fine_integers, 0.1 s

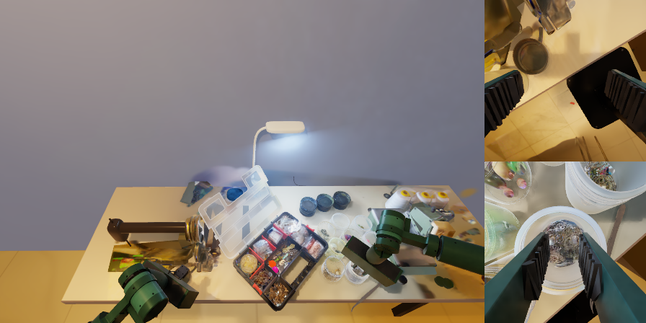R 370 -405 63, 18 -18 -97, -71 -71 0, 27. L 287 189 117, 22 -13 -97, -50 -86 0, 80. Base. Camera 58 -1 899, 71 1 -71, 1 -100 -1
36974,-40464,6317,27904,-11506,3577,2703,28697,18881,11697,29449,-7962,3761,8000,0,0,0

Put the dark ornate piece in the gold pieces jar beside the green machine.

36928,-40479,7454,27906,-11506,3579,2688,28696,18882,11697,29457,-7941,3768,8000,-22,-19,-1
